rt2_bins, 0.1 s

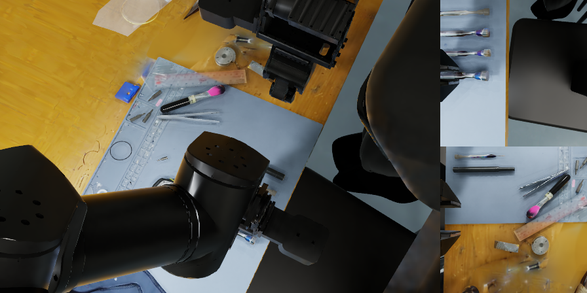R 268 -158 111, 0 0 -100, 14 -99 0, 27. L 239 45 27, 1 1 -100, -14 99 1, 9. Camera 147 192 962, 17 -25 -95, -83 -56 0

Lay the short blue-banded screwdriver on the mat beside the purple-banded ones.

0 128 128 128 128 128 128 189 128 129 126 128 129 129 255
